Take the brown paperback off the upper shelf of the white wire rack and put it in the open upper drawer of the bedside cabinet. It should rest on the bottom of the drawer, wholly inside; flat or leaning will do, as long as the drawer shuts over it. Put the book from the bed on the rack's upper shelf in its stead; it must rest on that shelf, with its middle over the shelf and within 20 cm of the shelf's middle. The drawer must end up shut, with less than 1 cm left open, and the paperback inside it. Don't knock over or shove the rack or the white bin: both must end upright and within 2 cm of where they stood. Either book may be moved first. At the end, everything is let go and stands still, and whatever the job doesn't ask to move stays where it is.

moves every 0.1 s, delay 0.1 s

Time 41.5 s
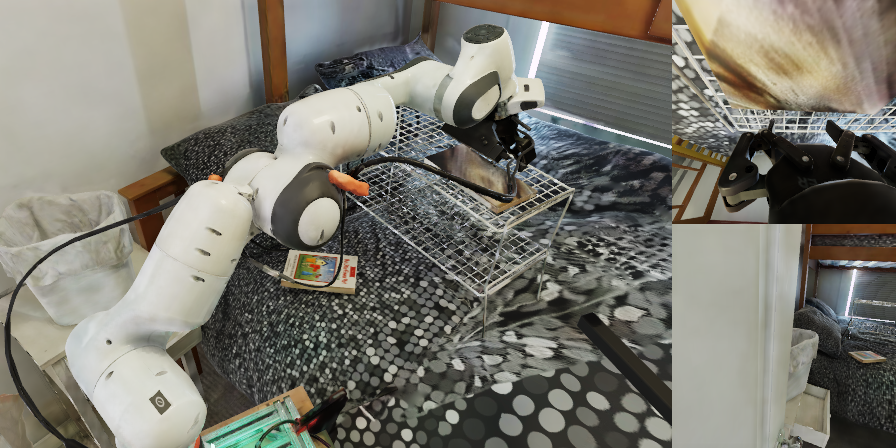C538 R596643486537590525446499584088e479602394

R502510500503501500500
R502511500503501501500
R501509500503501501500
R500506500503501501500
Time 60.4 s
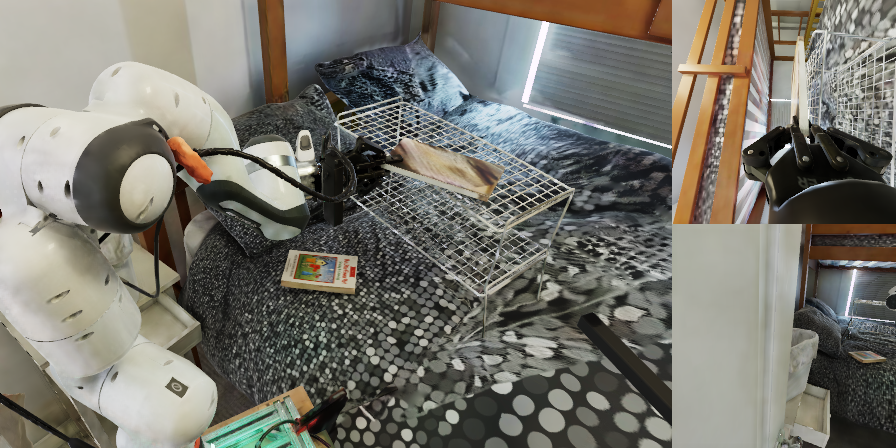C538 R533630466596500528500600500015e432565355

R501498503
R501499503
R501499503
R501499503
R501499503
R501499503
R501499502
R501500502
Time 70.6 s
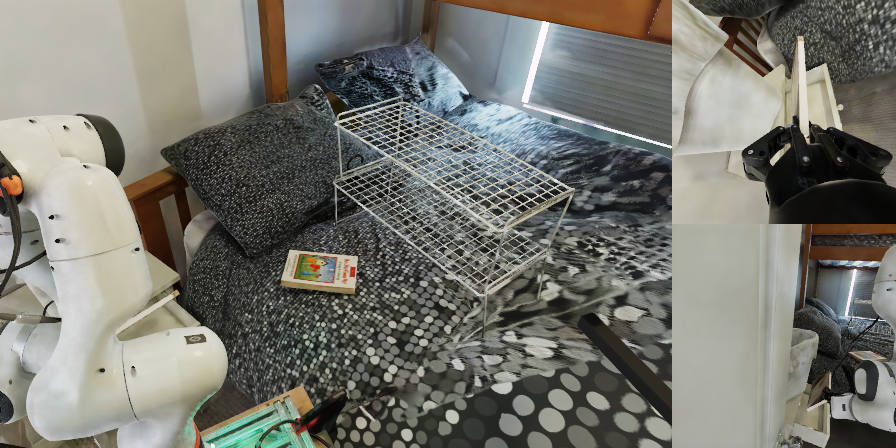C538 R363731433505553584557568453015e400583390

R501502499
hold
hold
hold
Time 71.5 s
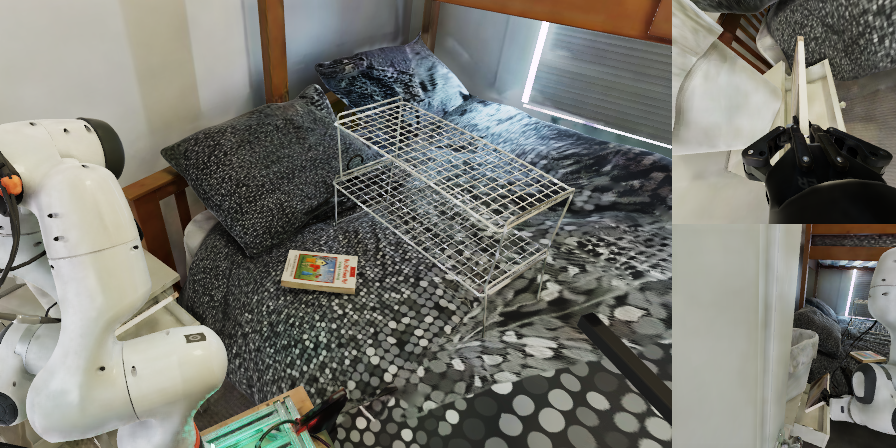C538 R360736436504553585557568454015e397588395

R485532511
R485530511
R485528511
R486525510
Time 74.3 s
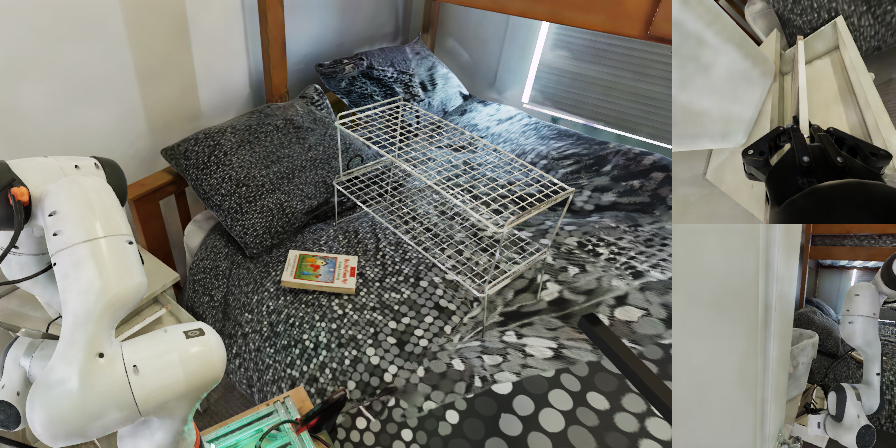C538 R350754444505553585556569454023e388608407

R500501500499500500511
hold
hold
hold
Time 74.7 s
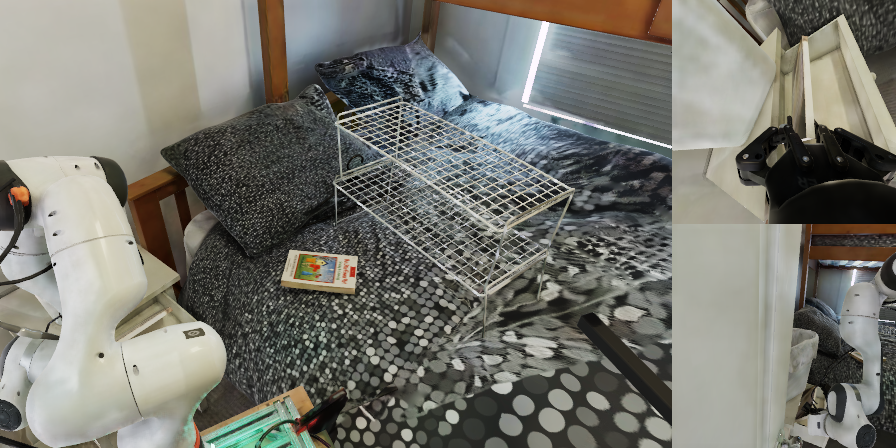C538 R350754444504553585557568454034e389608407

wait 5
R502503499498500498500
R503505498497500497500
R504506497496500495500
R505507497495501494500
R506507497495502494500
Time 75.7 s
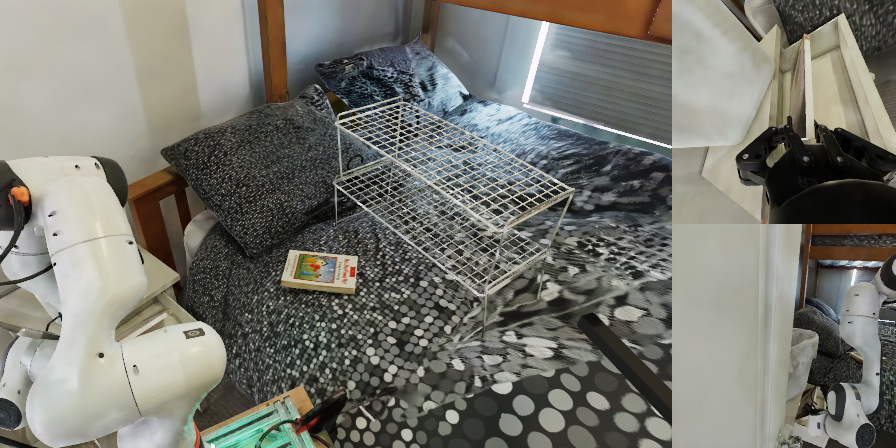C538 R350756443505556583560565453034e389608407

R506507497495502494500
R506507497495502494500
R506508497495502494500
R505506497496502495500
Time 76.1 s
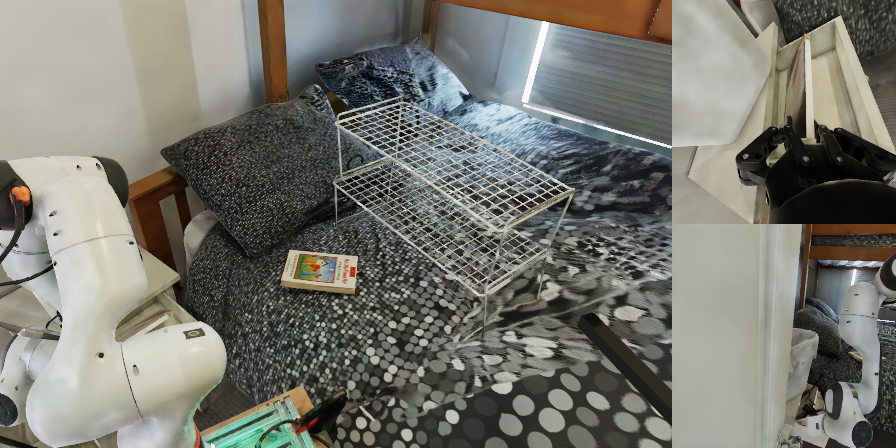C538 R351757443509559580563559450034e389608407

R504504498498501497500
R504503498
R504502499
R503501499
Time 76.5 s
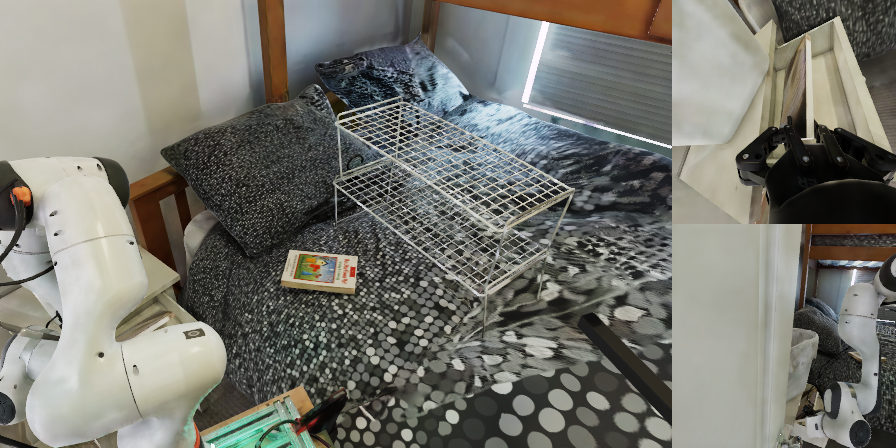C538 R351758442509559580564558449034e389608407

R503501499
R503500499
R503500499
R503500499
R503500499
R503500499
R503500499
R503500500
R502500500
hold
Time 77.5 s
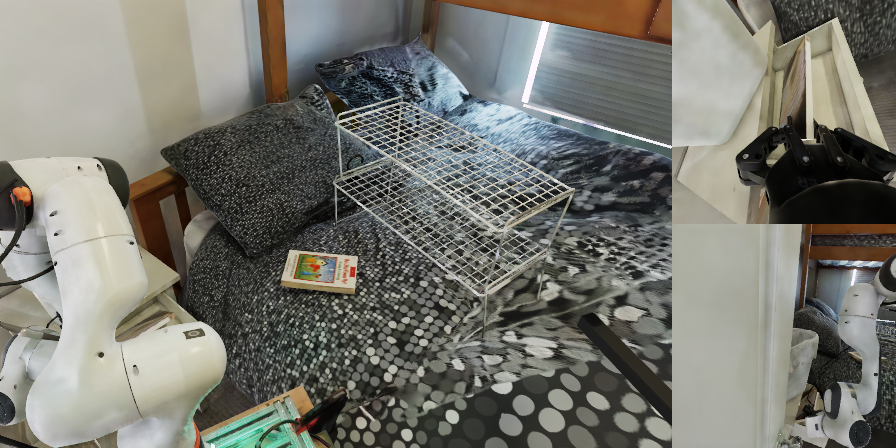C538 R352758442510560580564558449034e389608407

hold
hold
R501501499498501498516
R502501498497501497516
R501502498496500495514
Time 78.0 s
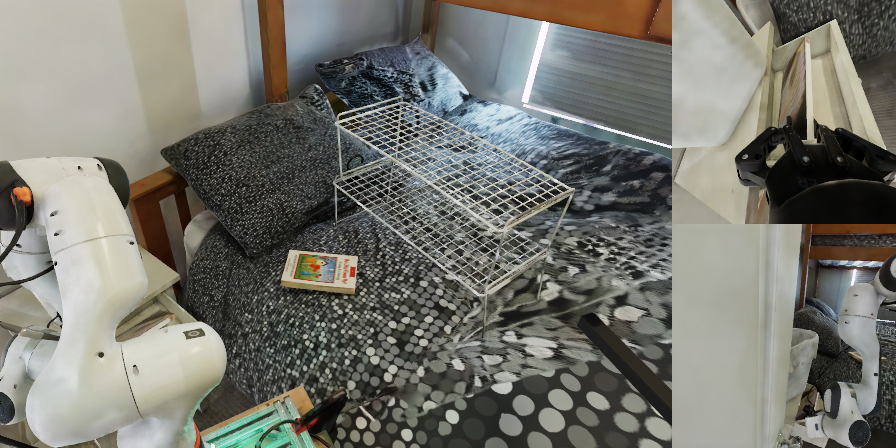C538 R353759442512561578565555447048e389608408

R500501498495500495505
R501501497495500495500
R502500495495500494500
R505497492496500496500
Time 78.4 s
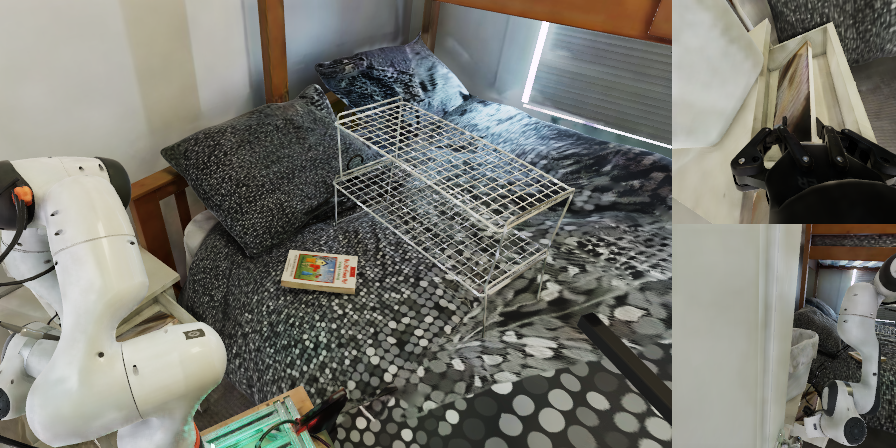C538 R354760441516563576567549445050e389608408

R507494489498499498500
R508489486
R511484483
R513475481
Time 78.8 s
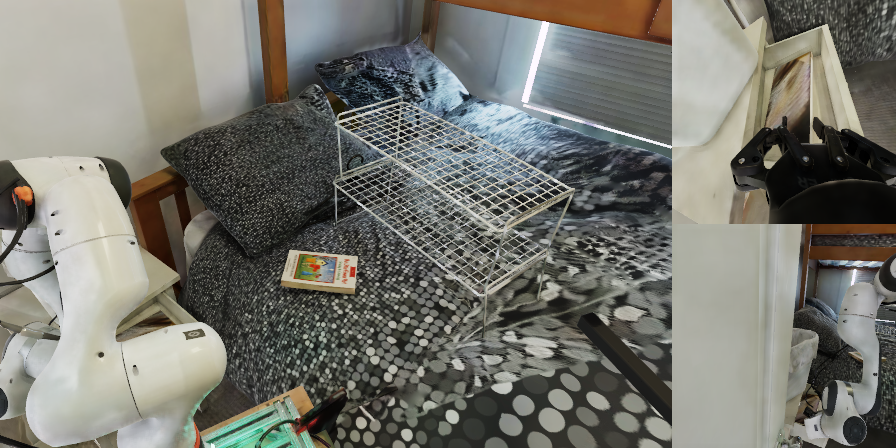C538 R355760439517565574569546444050e390607407

R515468480
R518460477
R520455474
R521449471
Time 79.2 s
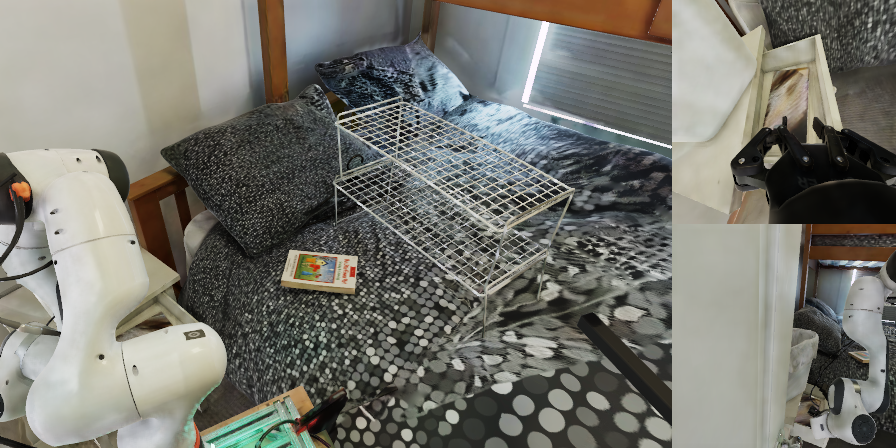C538 R359754434518565574569545444050e392601403

R523446468
R519456476502500502500
R514467485502500503500
R510479493502500503500
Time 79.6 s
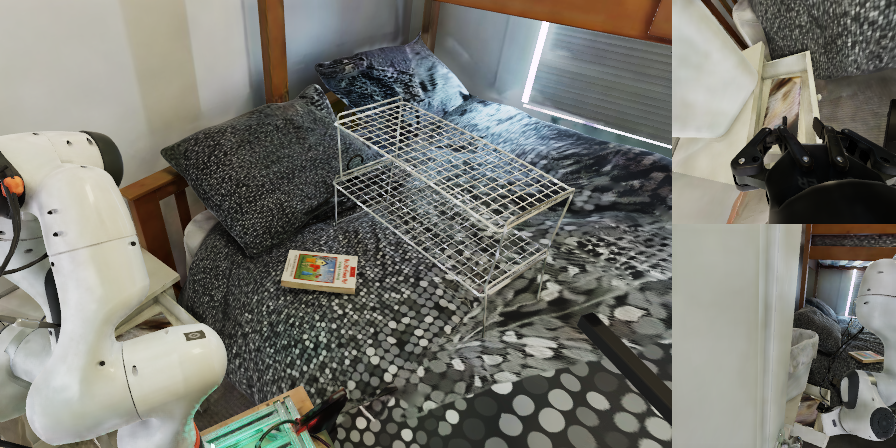C538 R363743426517565574570545444050e395591397

R507488496502501503500
R505492497
R503494496
R503494496
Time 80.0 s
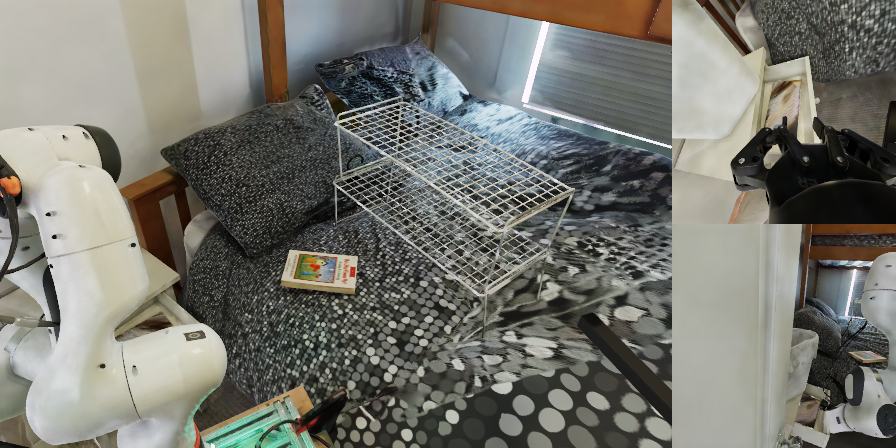C538 R364742426517565574569545444050e396589394

R503494496
R503494496
R503494496
R502493497
R502493497
R501493499
R501494500
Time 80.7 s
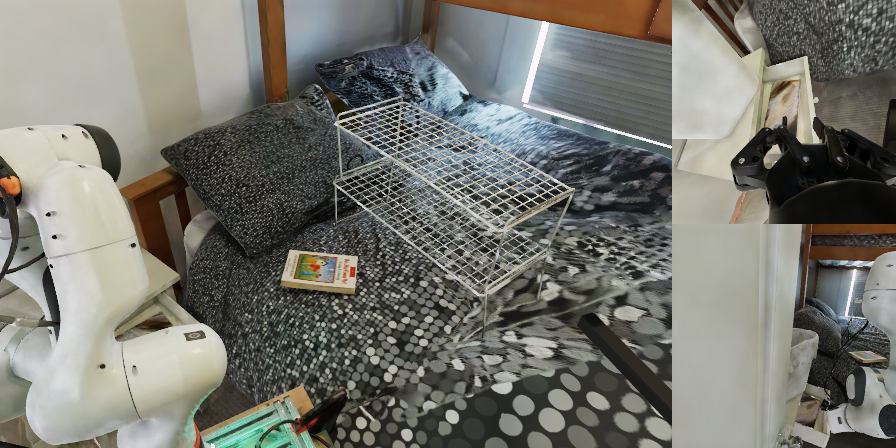C538 R364742425517565574569546444050e396588394

R501495500
R501496500
R501497500
R500498500
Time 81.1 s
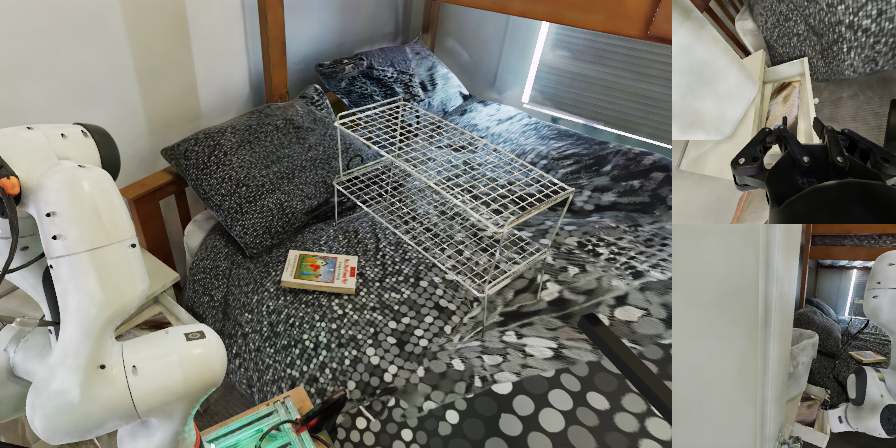C538 R364741426517565574568547444050e396588393

hold
hold
hold
R505501498500505506460
R510502496501510512460
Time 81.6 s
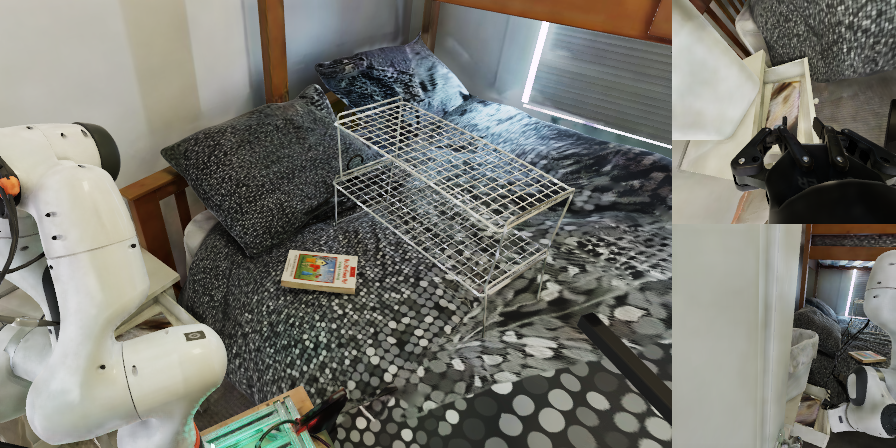C538 R365741425517565574567548443048e396587393

R515504494501513517460
R517505493501514519462
R516505493501514521472
R515505494501515522481
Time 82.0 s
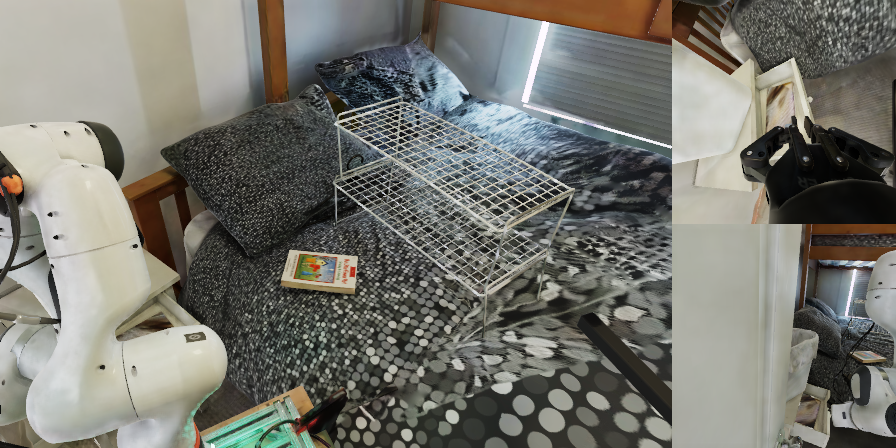C538 R370742423517567573548559435010e398587394

R514505494502515522490
R514504494502515522500
R513506494502514522500
R513507494501514522500
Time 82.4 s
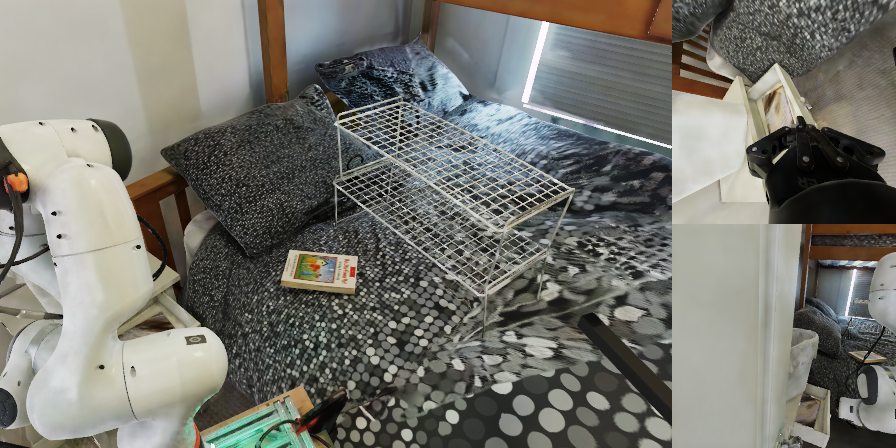C538 R375744421516568571522568430000e401587395

R514513495501514522500
R514519496501515522500
R511531499501511517500
R508542502500508511500
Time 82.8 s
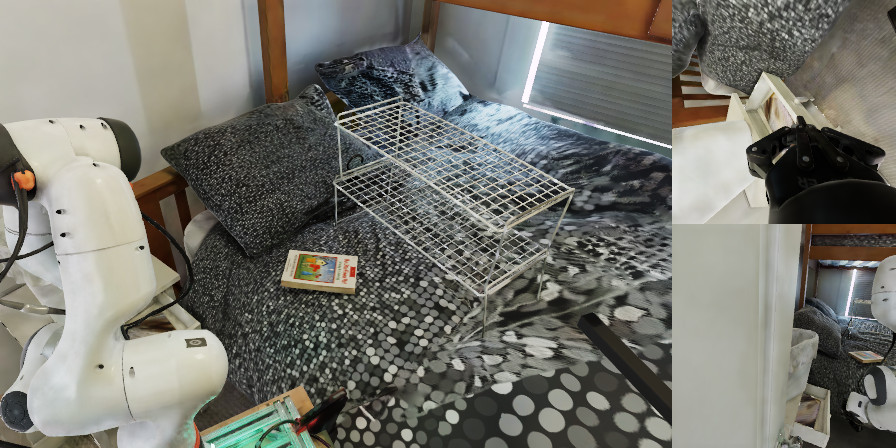C538 R380746420511570570496571430000e403588398

R504551505500504506500
R499558507500502503500
R492556511501499501500
R487552514502497500500
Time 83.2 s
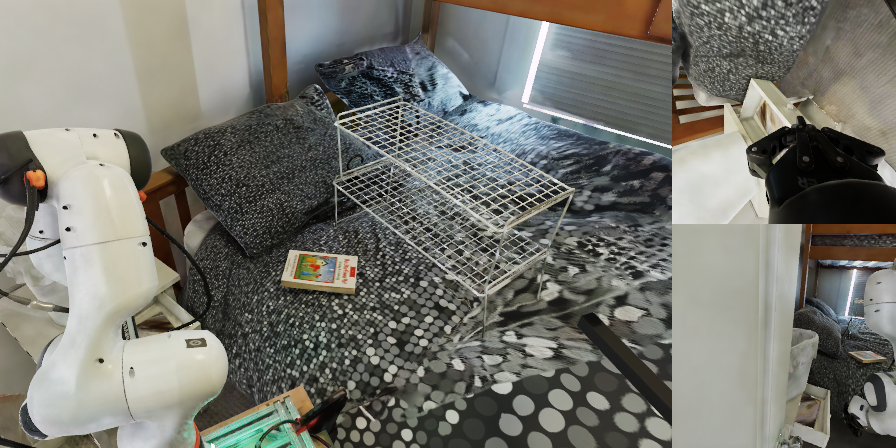C538 R382756421511571570490570430000e401597406

R481540516503495500500
R478529518504493500500
R476520519505492499500
R476514520505491499500
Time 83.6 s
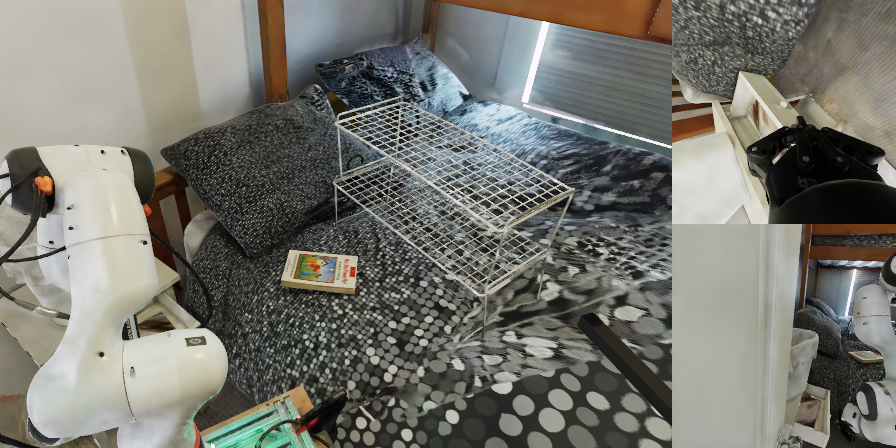C538 R376764425507570572491572431000e398606411

R474511522506489498500
R474509523507487498500
R471509526508484498500
R466508529509483498500
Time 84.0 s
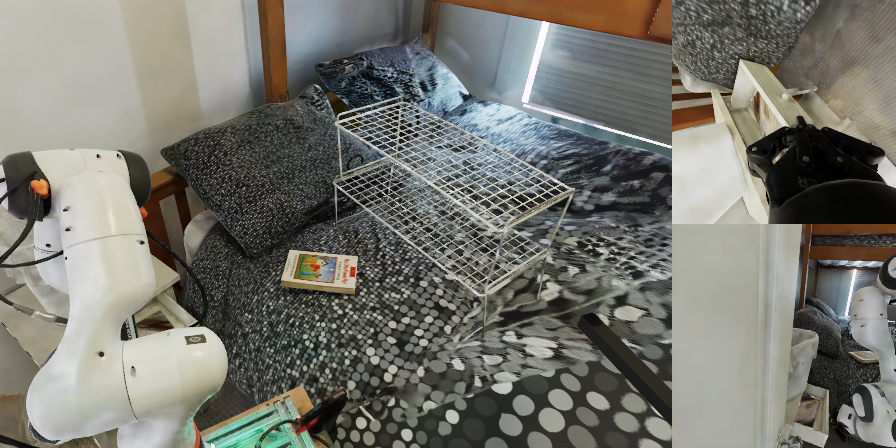C538 R371764429501567574497574433000e396607411

R463507531510483498500
R462507531510483499500
R462507530510483499500
R463507529510484499500
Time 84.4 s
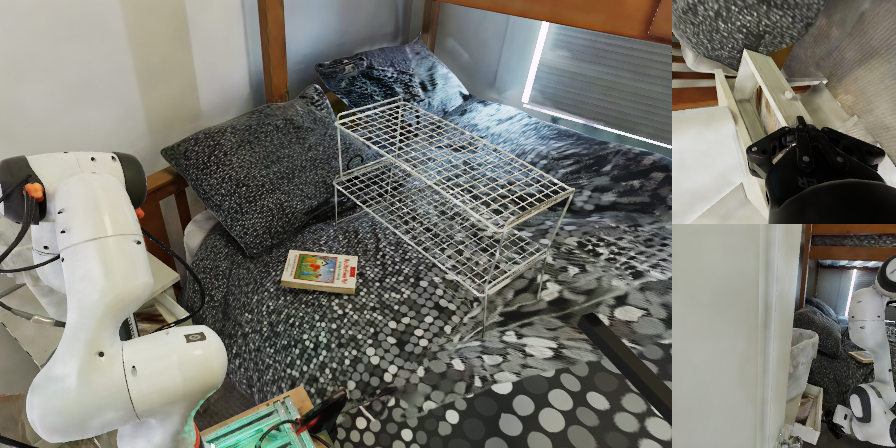C538 R365764435492562578504578438000e394608410

R464507528510485499500e478517497
R464507528509486500500e477516495
R463507527509486500500
R463506527509486500500
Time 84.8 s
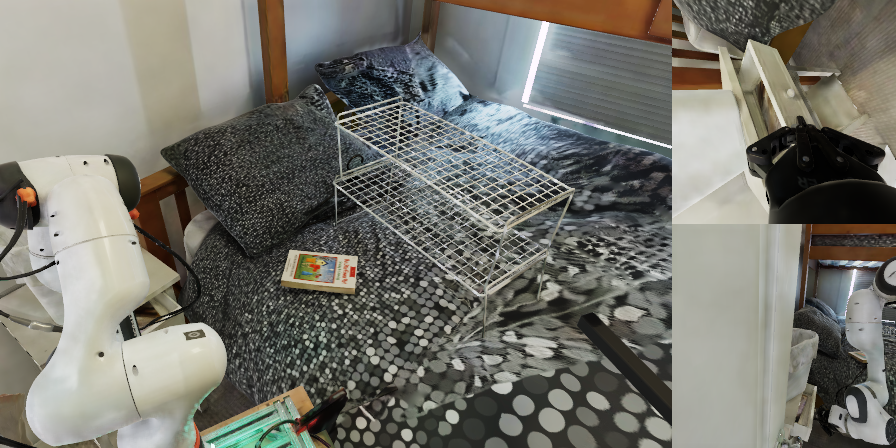C538 R358763441484557580509582443000e391610410

R464507526508487500500
R465507524508487500500e478516494
R469508522507489499500e477515492
R471508519505491499500
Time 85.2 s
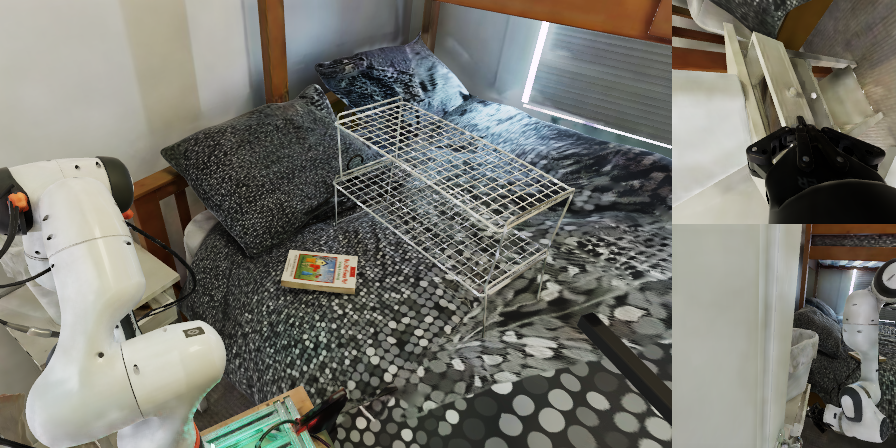C538 R352762446477552582513585449000e388610408

R474509517504493499500
R475509516502494500500
R477509514502495499500e482511492
R479509513501495499500e480510491
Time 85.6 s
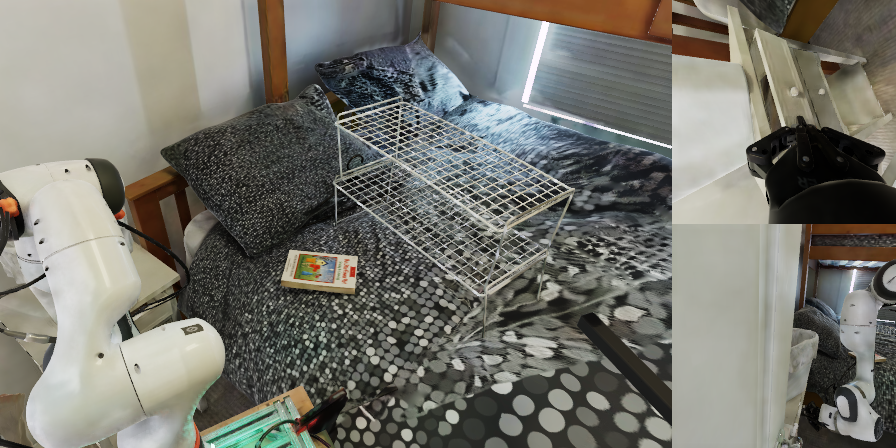C538 R348762450475551582514586451000e385611407

R481509512502495499500
R481508512502496499500
R482507512502497500500
R483507511
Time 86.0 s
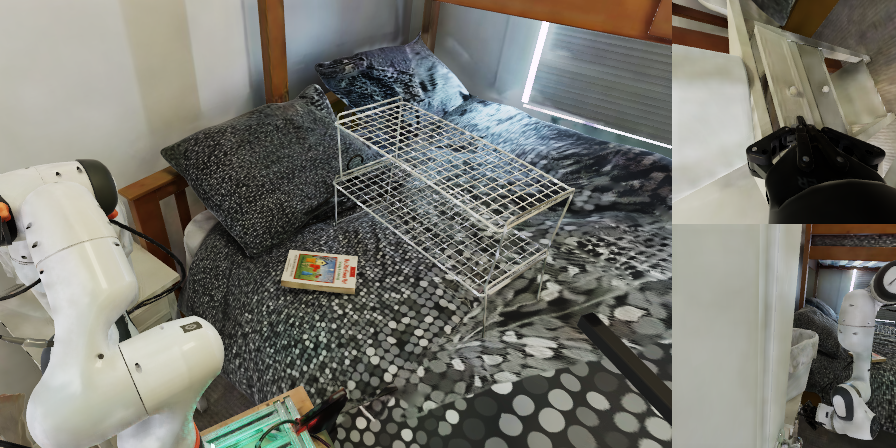C538 R345762451474551582515586451000e383611405

R485508509e484509492
R487508508e484509492
R488508506
R489508506
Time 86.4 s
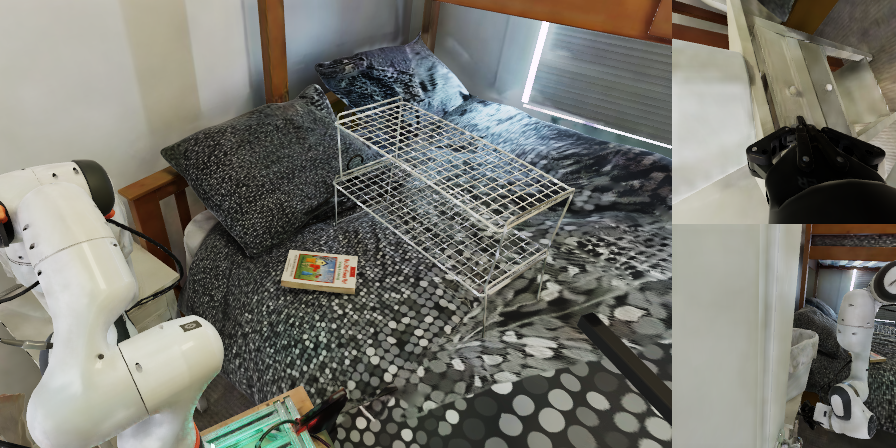C538 R344762452473551582515586451000e382611404

R490508506
R490508506
R490508506
R490508506
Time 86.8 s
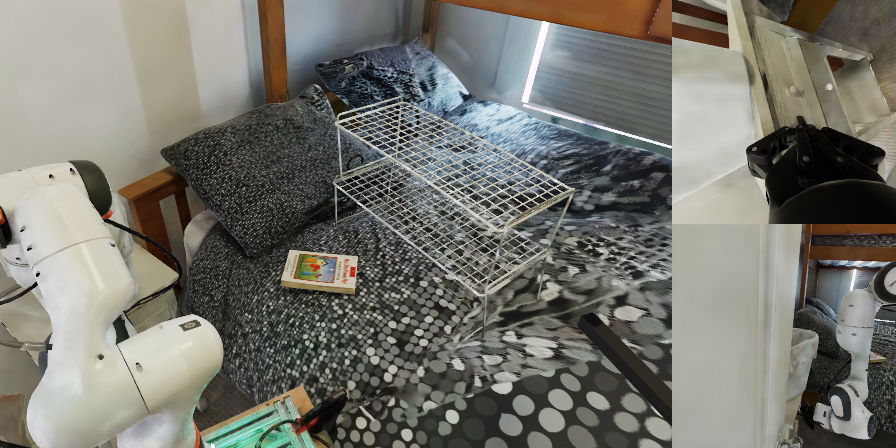C538 R343762453473551582515586452000e381612404

R491508505
R493506505
R493504505
R494503505
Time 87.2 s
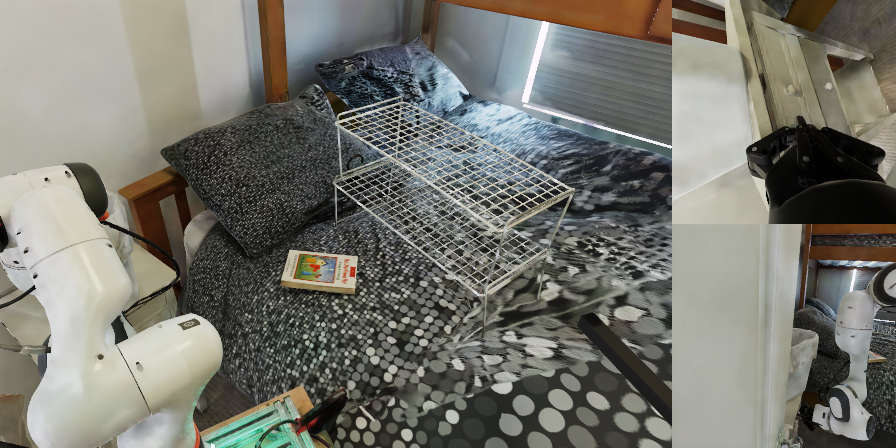C538 R343763452473551582516586452000e380612403

R494502505
R494502505
R494502505
R494502505
R494502505
R494501505
R494500505
R494499505
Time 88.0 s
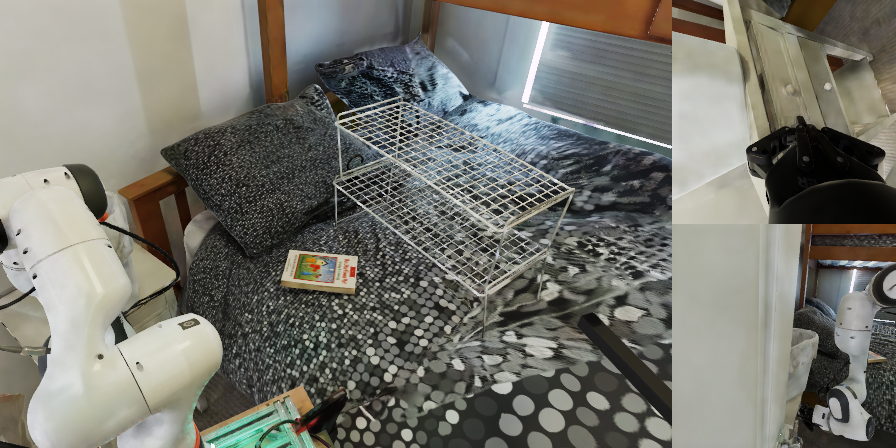C538 R343764453473551582516586452000e380613403

R494498505
R494498505
R494498505
R505495496501499500540
R516492487501499500540
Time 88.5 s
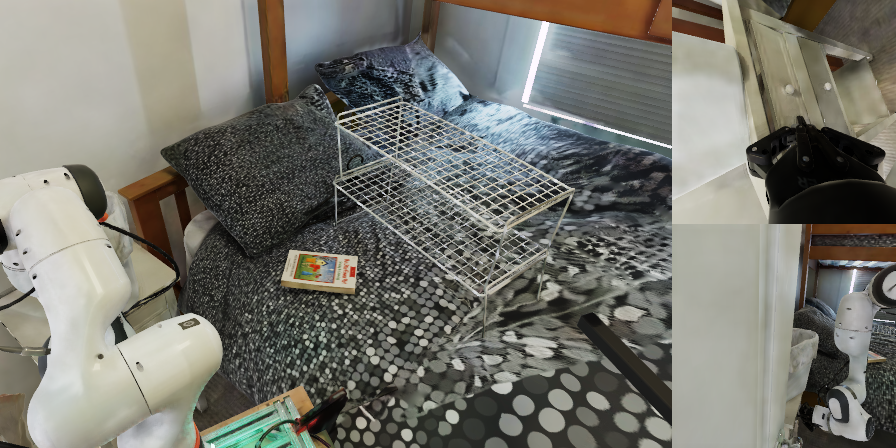C538 R343765452473551581517586451007e379613403

R526479479502502501540
R535466474503505501540
R539445472504511500540e509450470
R539428471504517500540e516436461
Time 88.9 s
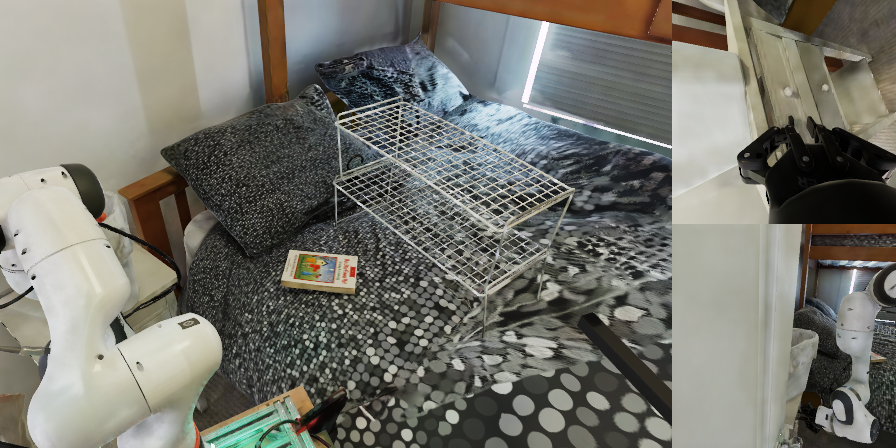C538 R347761450476549584513587453038e379609400

R530437475503513500540
R531430476504514500540
R538428479504516499533
R553427483505521497524
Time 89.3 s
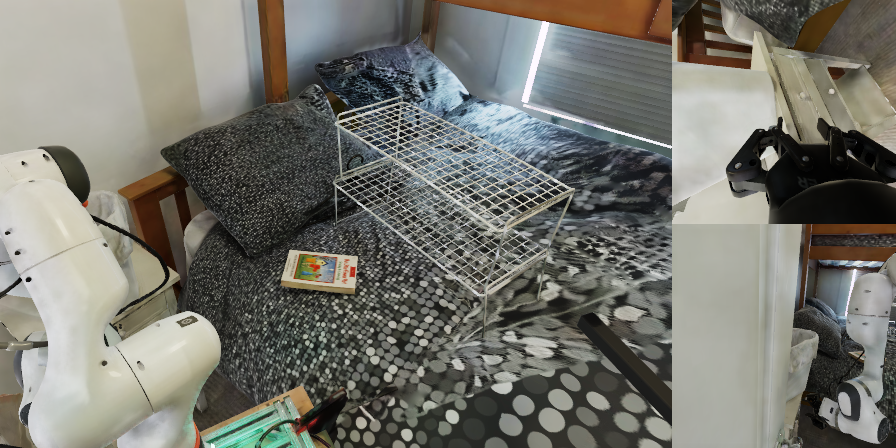C538 R350744445488546588503589454073e382597392

R547443485504515496516
R554443487505515495507
R560454491505515494500
R566460494505515493500
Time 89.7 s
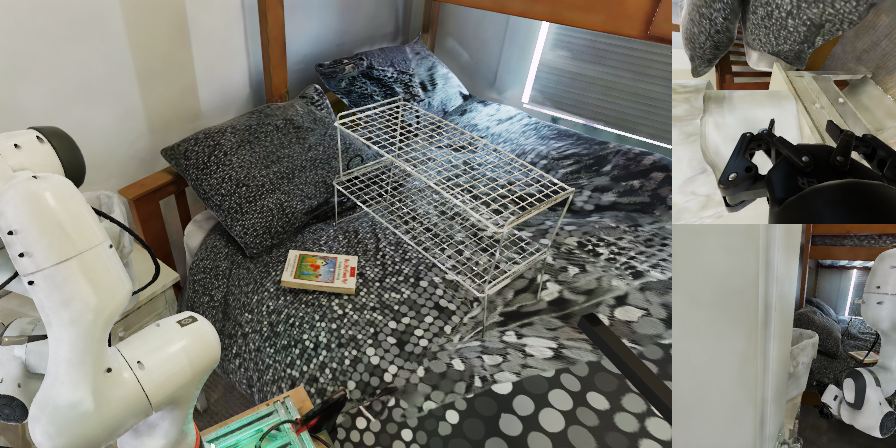C538 R360728444506542591493591458088e388586383

R568464496505514493500
R556473496504510493500
R559478498503510493500
R564481501503511493500
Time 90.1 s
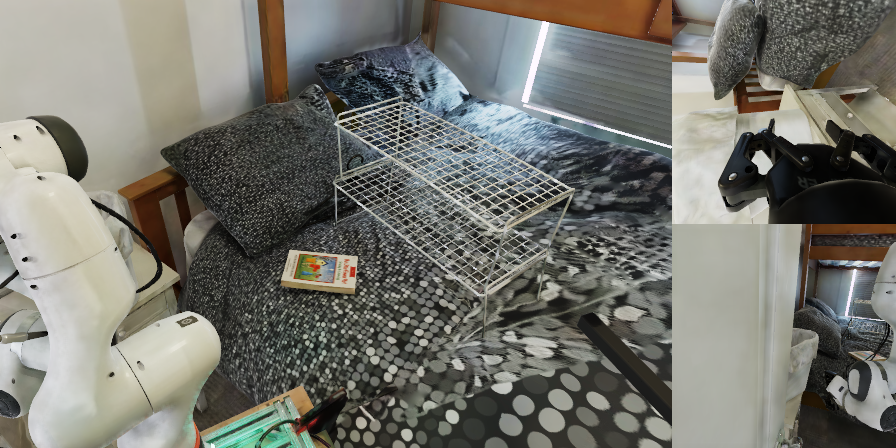C538 R369723445515539591490592462088e392582380

R571482503504512492500
R561485501503509493500
R561485500503510493500
R563484499503511494500
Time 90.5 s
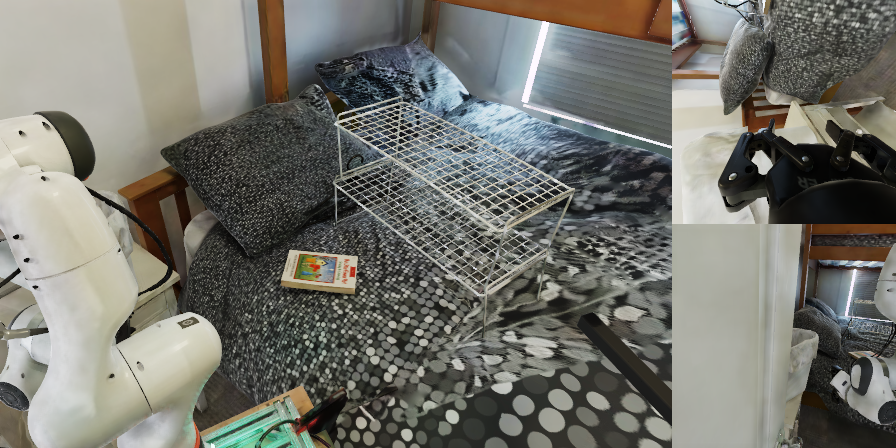C538 R380720448525536590489593466088e395580380

R568482500503513494500
R558485498503510495500
R560484497503510495500
R562484497503511495500
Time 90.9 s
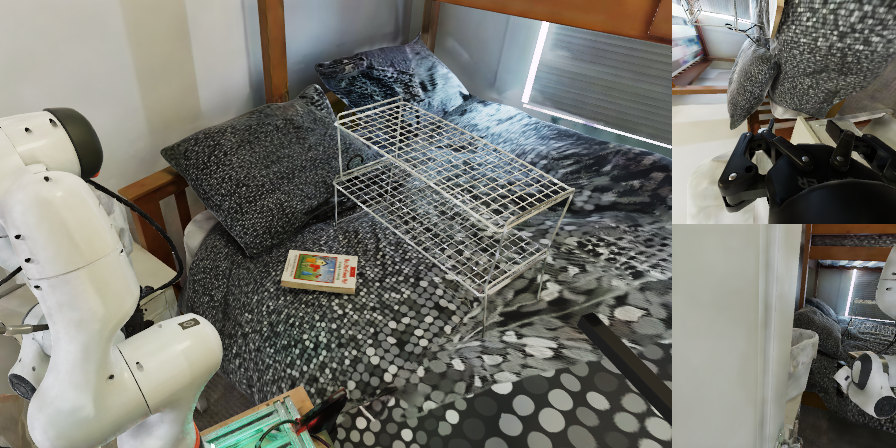C538 R393717451535532588488595470088e398579381

R568483497503512495500
R558486495502510495500
R559485495503511495500
R561484495503511495500
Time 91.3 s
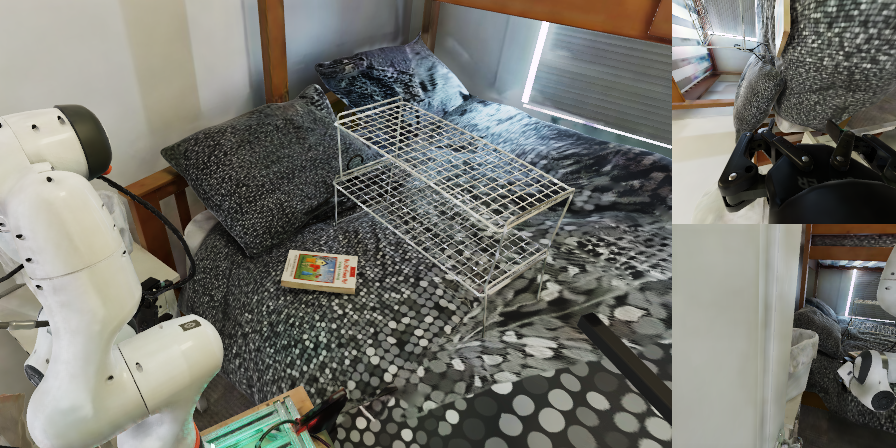C538 R403715454542529586487596474088e400579382

R566484496503513495500
R556486493502510496500
R558486492502511496500
R559485492503511496500
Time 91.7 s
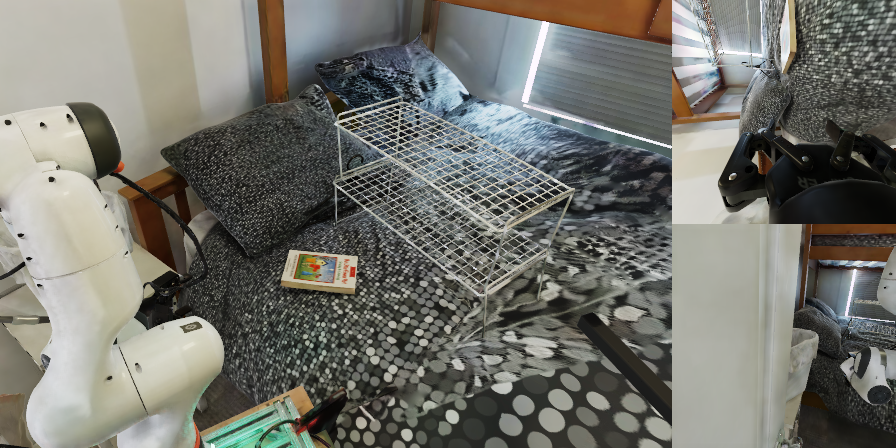C538 R415712457551526582486597478088e402578384

R565484493503512495500
R555487491502510495500
R555488492502510495500
R556489493502511495500
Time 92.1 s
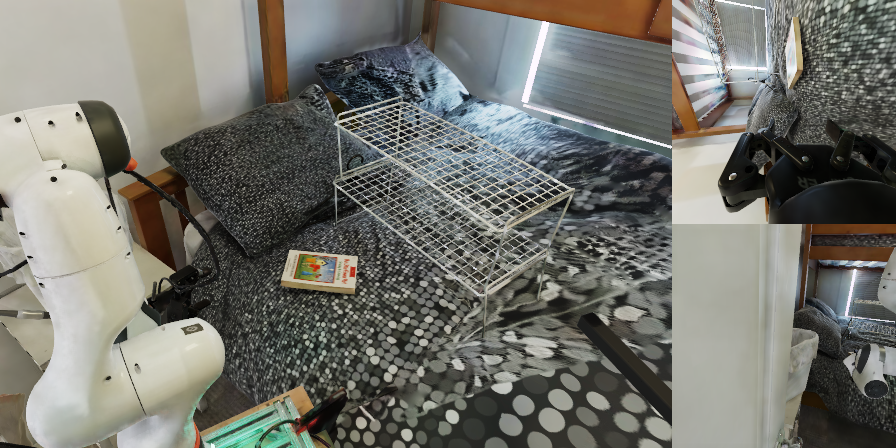C538 R428709459560522577486598484088e406578385

R557489495502511496500
R560496499503513495500
R557502501503512495500
R547505500502510495500
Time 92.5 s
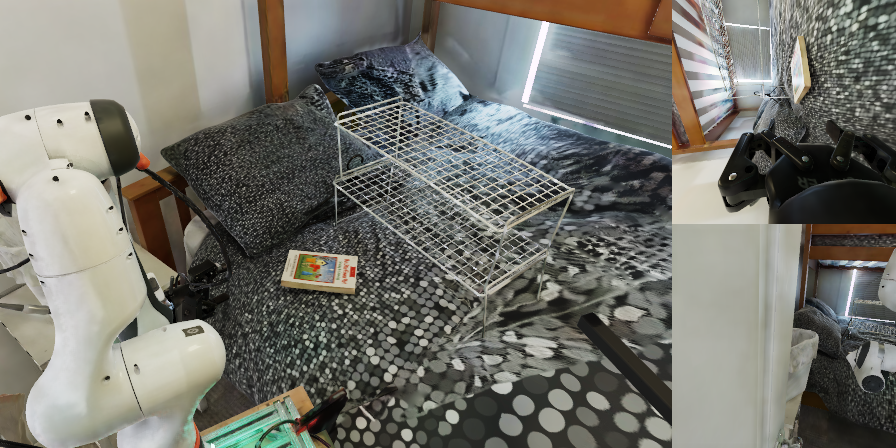C538 R439707461568518571486598489088e407579388

R539514499501508494500
R533517499500507494500
R530519498500506494500
R526516495499505495500
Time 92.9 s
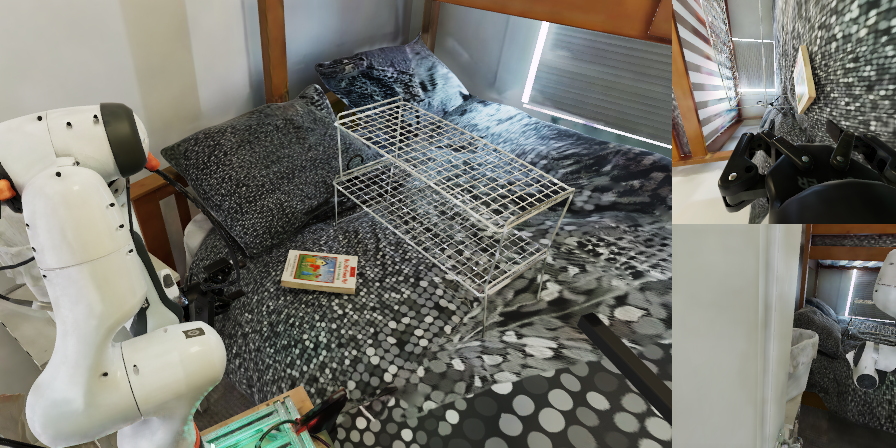C538 R446710465573515567487599492088e407583393

R525514494499505495500
R523512493499505496500
R523510492500505496500
R523509491500505496500
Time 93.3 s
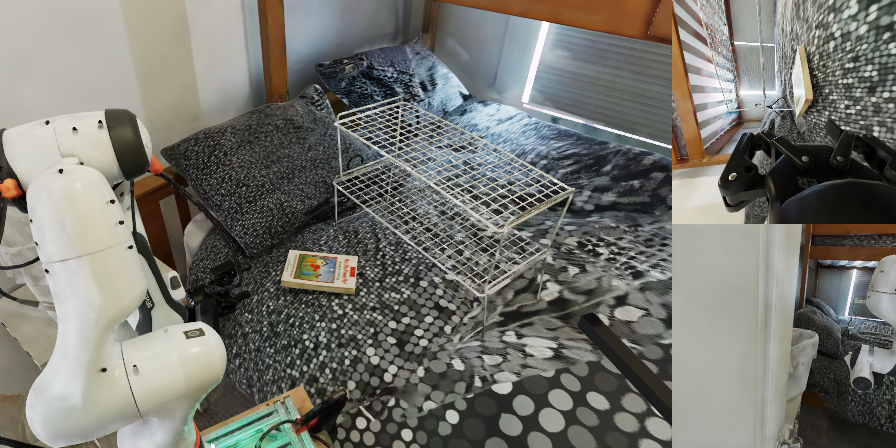C538 R448713467574514565488599493088e406587398

R523509490499505496500
R523509489499505496500
R522508488499506496500
R521506487499505496500
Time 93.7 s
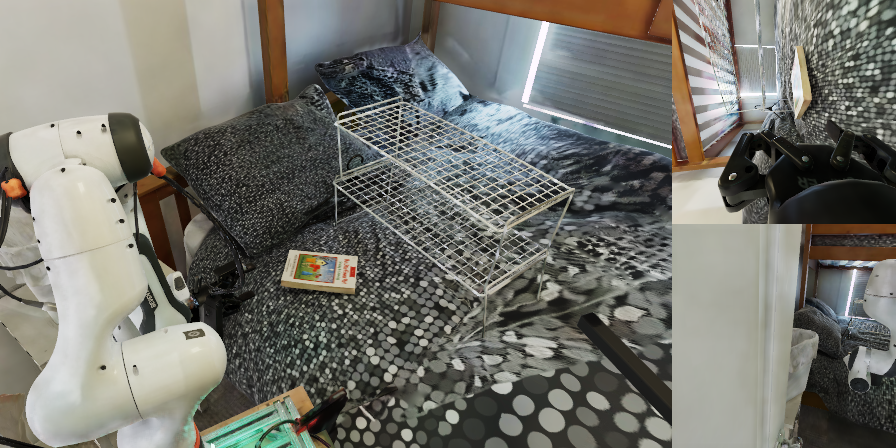C538 R450716469576512564489599495088e405590401

R519504485498504496500
R518502484498504496500
R517501483498504496500
R517500483498504497500
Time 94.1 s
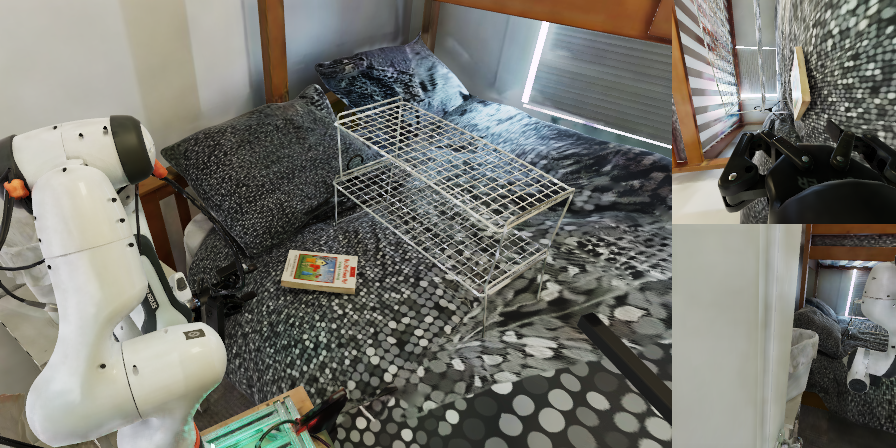C538 R451716469576512563489599495088e405591402

R516500483498503497500
R516500483498503497500
R516500483498503497500
R516500483498503497500
R516500483498503497500
R516500483498503497500
R514500484498503497500
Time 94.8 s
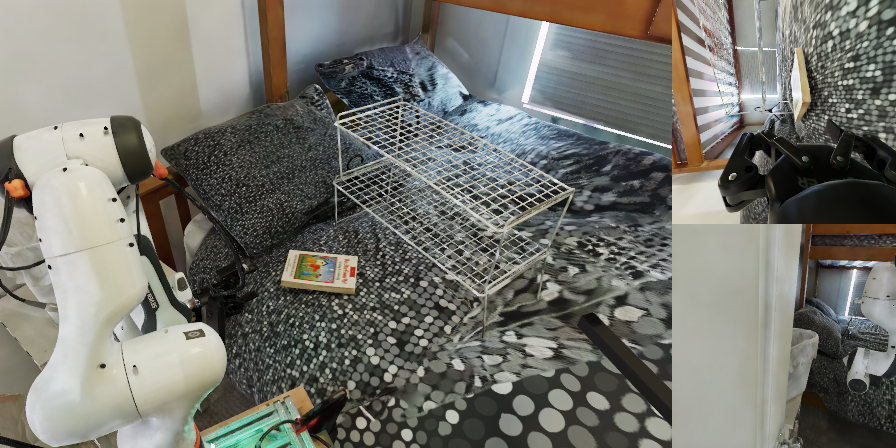C538 R453717469577511562490599495088e405591402

R510500487498502498500
R503500492
R500499495
R499499496
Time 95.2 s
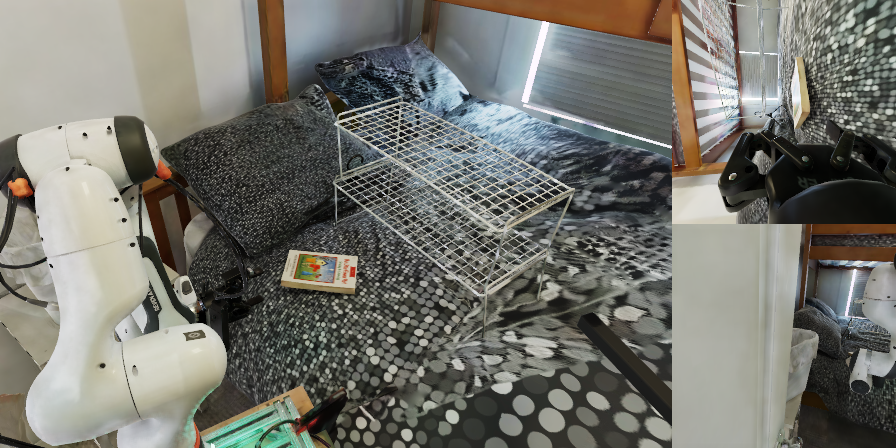C538 R455717466579511561491599494088e405591403

R498499496
R498499496
R498499496
R498499496
R498499496
R499499497
R500498498
hold
